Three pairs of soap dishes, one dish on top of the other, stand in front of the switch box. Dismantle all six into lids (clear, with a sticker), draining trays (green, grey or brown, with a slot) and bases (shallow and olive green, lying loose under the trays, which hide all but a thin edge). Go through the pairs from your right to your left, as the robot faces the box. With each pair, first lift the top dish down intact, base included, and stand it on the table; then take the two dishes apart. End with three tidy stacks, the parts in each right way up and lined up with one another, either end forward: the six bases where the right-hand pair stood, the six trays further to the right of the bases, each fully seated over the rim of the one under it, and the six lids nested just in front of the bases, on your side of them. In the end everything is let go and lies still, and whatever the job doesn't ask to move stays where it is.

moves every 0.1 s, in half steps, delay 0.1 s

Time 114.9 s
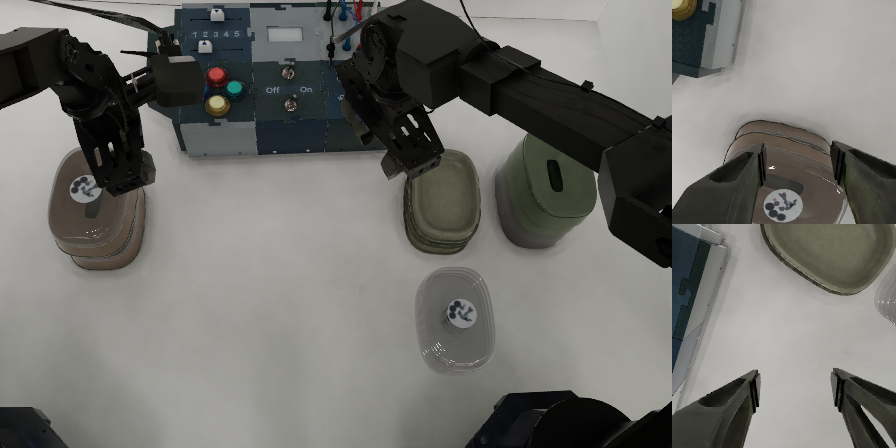C566 R519653340507600500569495428047 L445657338526596507522501402044

R398508499508406496500 L355514476504540452505
R398506499510406497500 L363520475499540448500
R396506501514404497500 L403530481496530458500
R396506499516404499500 L433532488496520468500
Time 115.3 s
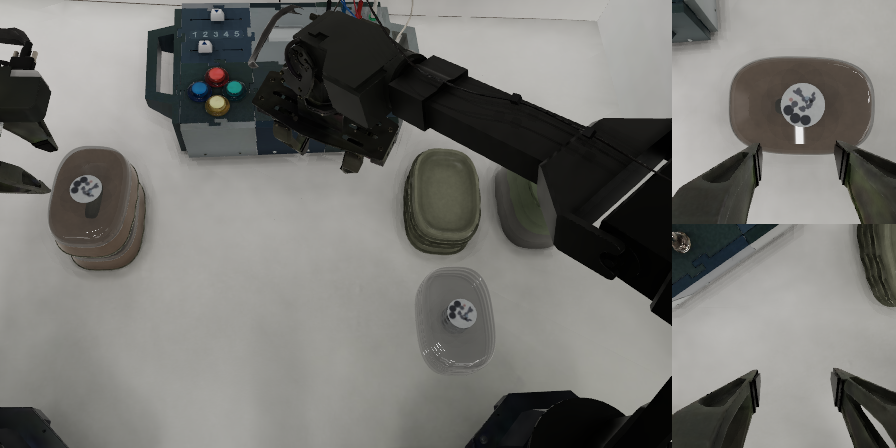C566 R505653339507599508596496471047 L424659335549587500499500400048

R394508498520404501500 L472524493495510480500
R394508498522406503500 L494512494497502488500
R392508496522406507500 L502506496498500492500
R392510496523404511500 L502504496498498494500
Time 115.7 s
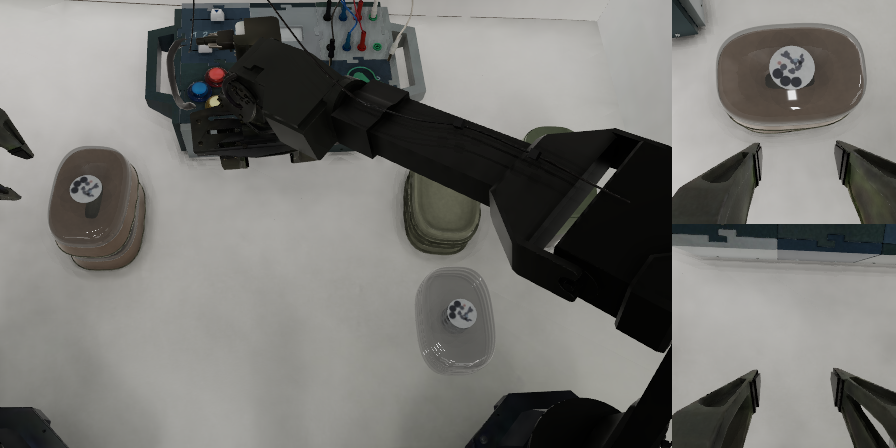C566 R487654338495598521593497537047 L421661335554584497494500400048

R392510494523406517500 L502506496496498494500
R392512492521406521500 L500506496496498496500
R392514490519408523500 L500504496
R392514490517410527500
